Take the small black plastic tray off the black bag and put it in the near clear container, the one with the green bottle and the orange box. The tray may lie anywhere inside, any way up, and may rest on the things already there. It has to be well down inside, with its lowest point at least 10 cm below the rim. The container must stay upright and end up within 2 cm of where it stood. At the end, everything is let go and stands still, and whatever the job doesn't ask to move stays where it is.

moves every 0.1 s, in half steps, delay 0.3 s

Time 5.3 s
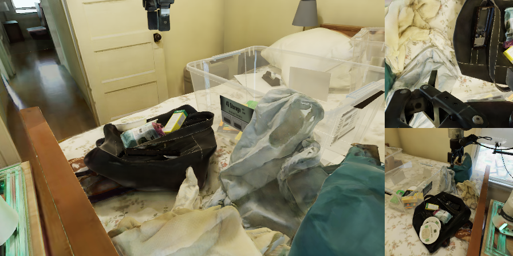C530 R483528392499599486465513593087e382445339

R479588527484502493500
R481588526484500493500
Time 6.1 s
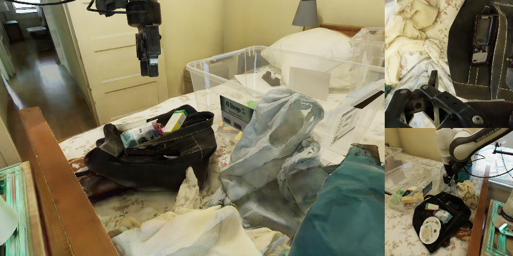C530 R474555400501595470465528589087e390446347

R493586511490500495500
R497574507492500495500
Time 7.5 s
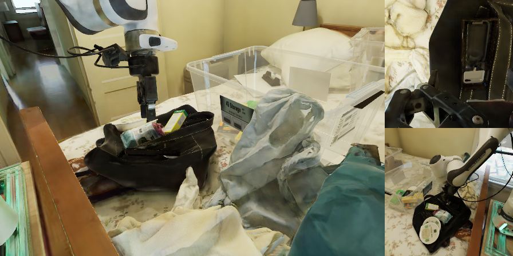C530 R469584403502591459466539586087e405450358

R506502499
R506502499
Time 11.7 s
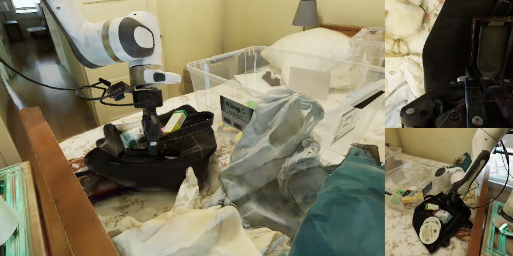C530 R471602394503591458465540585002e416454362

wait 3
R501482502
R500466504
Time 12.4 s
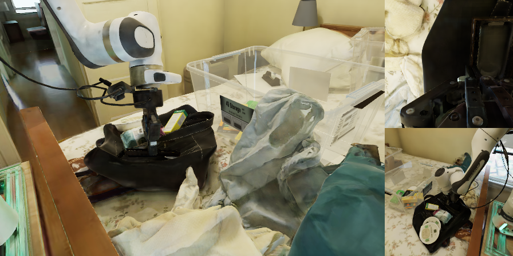C530 R471602394502591458465540585002e416454362

R514366519511496498497
R520342521515492498497
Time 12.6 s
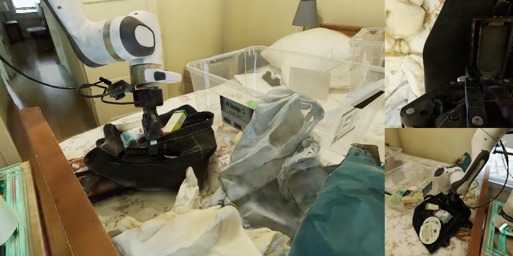C530 R471601395502590457465541584002e416454362

R534334524522488498497
R545336526525486499497
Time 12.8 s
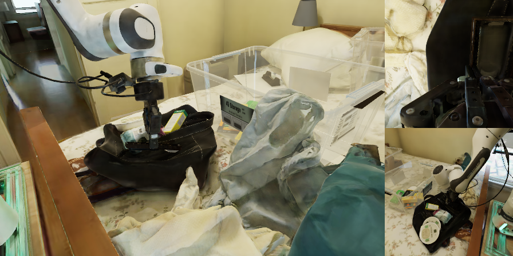C530 R472596397503590458466541585002e413453361

R561352533527484497497
R574368539529482498497
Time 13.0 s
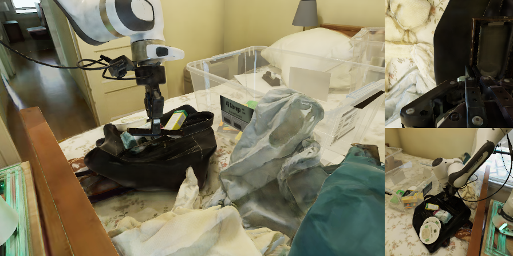C530 R475586399505592461465538585002e407450357

R589390548529482498497
R602406554531480500497
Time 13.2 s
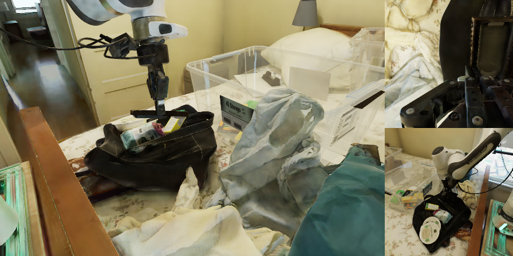C530 R480574402507594467463533586002e402448354

R599428553529482501497
R595448554526484500497
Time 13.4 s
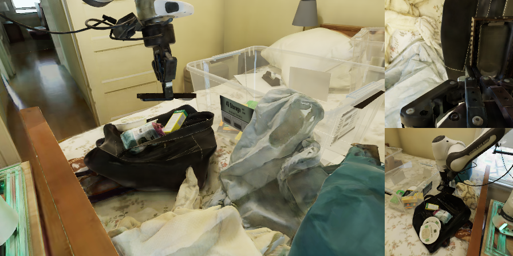C530 R486564406510596474460528587002e399447351

R592464556525484499497
R569480546519488500497
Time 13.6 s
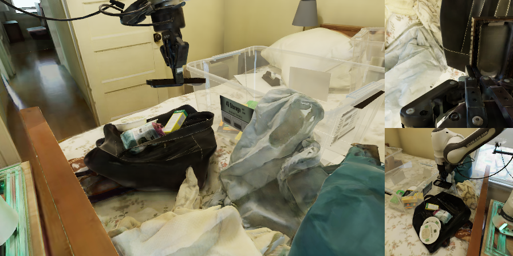C530 R493556409512597481456523587002e399447351

R572484547519488500497
R577484548521488499497
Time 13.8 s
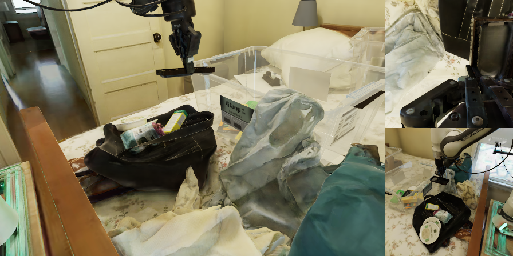C530 R499552412513598486453518587002e401448351

R588482554522488498497
R574484543518490498497
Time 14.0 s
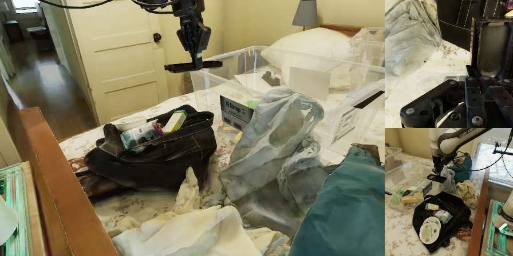C530 R504550415513599490451515586002e405448353

R578488546517490497497
R583492550517490497497
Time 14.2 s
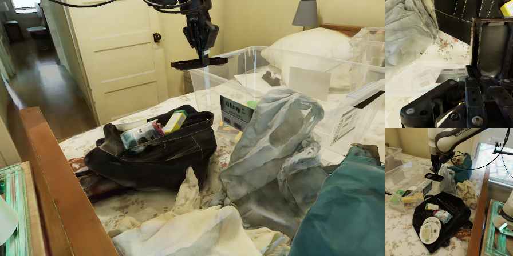C530 R509549419514599495450512586002e408449354

R592492556520488497497
R576494547515490498497
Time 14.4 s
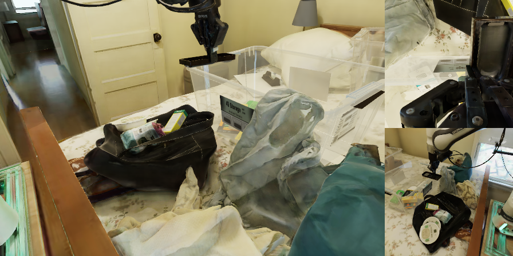C530 R514549421514599498448509585002e411451355

R581500546515492498497
R586504550512492497497
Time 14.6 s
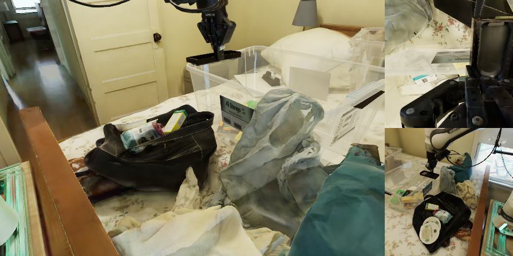C530 R519548424514599501447507584002e415452356

R592506556512492497497
R579504547511492498497
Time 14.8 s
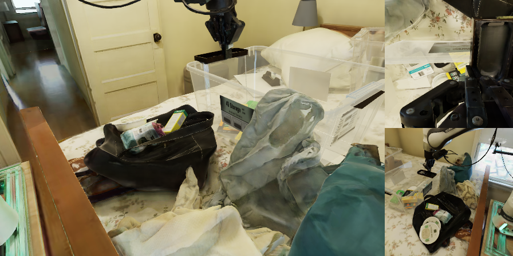C530 R524548427514599504445504584002e419454358

R579514547508494497497
R580520549506496499497
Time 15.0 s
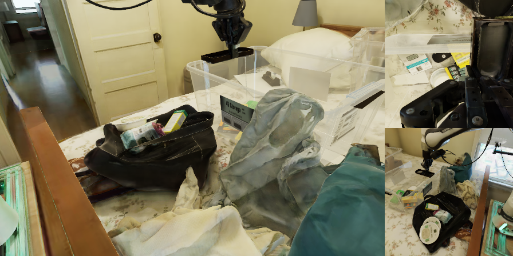C530 R530549430515599506445503583002e423457360

R586524550
R570518544
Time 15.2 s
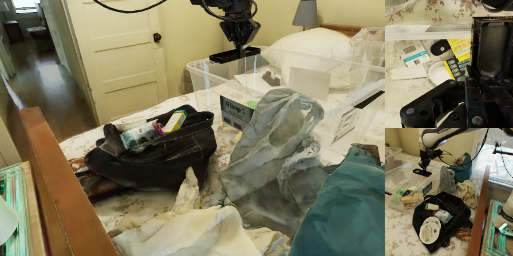C530 R535550433515598508444502583002e428460362

R567528543
R567536543
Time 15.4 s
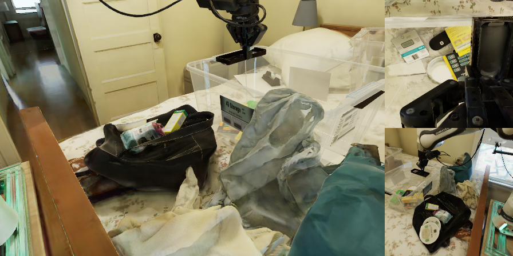C530 R540552436516598510444501583002e432464364

R574544546499494498497
R561536537499494498497
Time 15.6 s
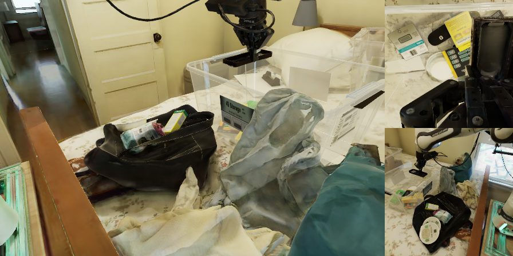C530 R545555438515598511445500583002e437468366

R559546534498494497497
R556554533498494497497
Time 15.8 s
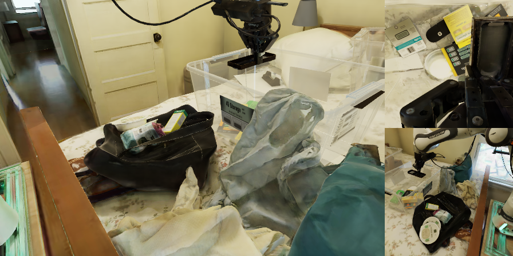C530 R549558441515598511445499583002e440473368

R556564533497494495497
R546550528497494495497
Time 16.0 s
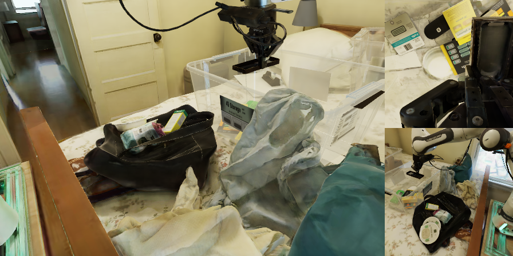C530 R553562443514598512445498583002e444479370

R542556526497494495497
R538562523497494495497
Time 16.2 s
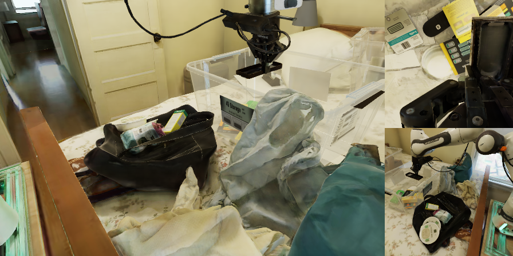C530 R556567445514598512445498583002e447484372

R535570523497494495497
R531556519496494493497
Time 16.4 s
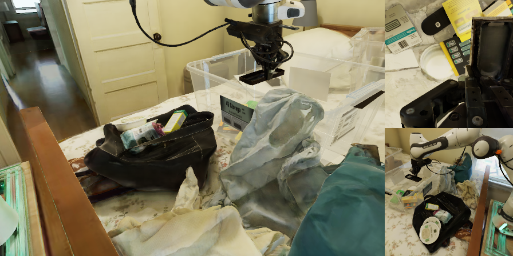C530 R559573447514598512445497583002e450490374

R528560518496492493497
R525564517497492492497
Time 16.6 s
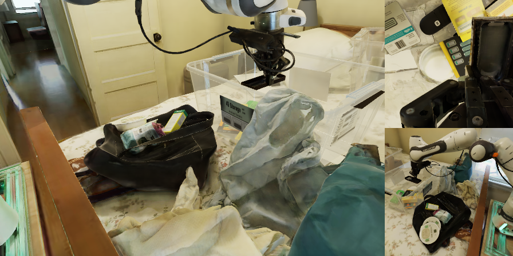C530 R560578448513598512445497584002e452494375

R525572517497492492497
R522556517499494491497
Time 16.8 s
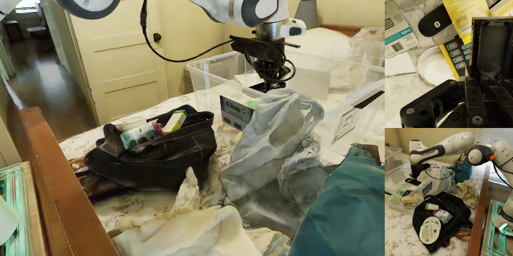C530 R561584448512599511445497584002e453499376

R522562517498494489497
R521564515498494489497
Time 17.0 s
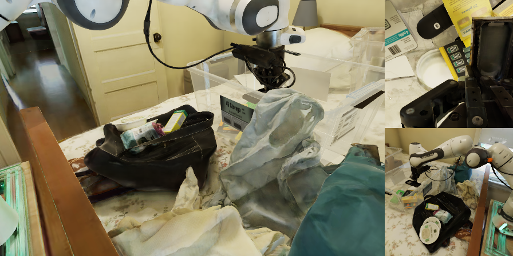C530 R562590448512599511445497583002e455504377

R519566516498494489497
R518558514498494489497
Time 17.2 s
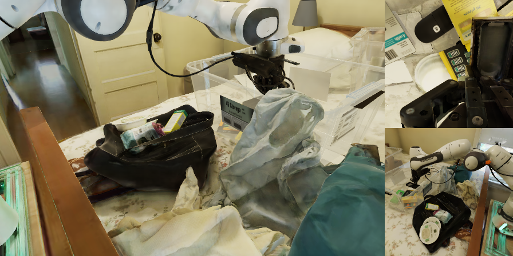C530 R562596448511599511445497583002e455508378

R518548514500494488497
R518536514500492488497
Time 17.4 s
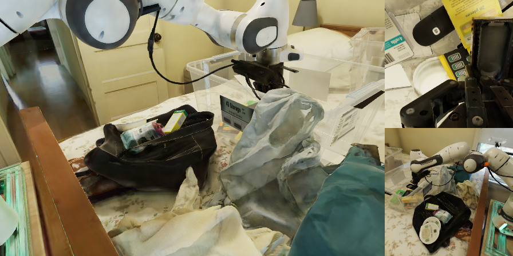C530 R563602449511599511445497583002e456511378

R518526514498492489497
R517518513499492491497
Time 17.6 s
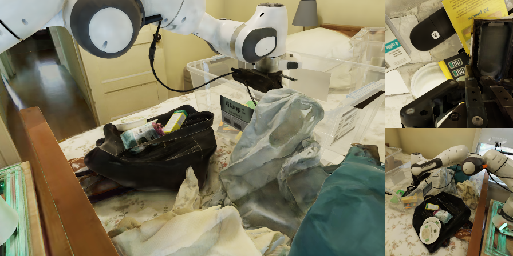C530 R563608449511599511445497584002e456515379

R516514514499494491497
R516508514499494491497
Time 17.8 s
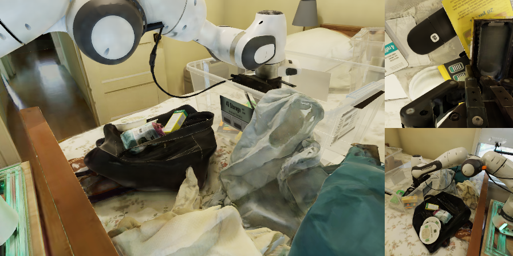C530 R563611449512599511445497584002e457517379

R514506515499492491497
R514506515498492489497
